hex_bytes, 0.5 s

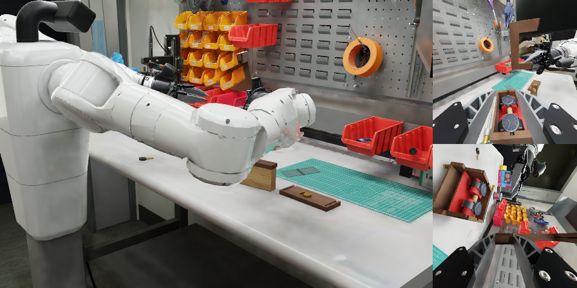R 99 247 1267, -23 11 97, -21 -98 6, 27. L -37 258 1374, 97 16 -19, -20 9 -98, 37. Camera 471, 0 28 96, 100 0 0

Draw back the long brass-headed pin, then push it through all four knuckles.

81B7848AB94782855EFFF60C6E35B9899530888904
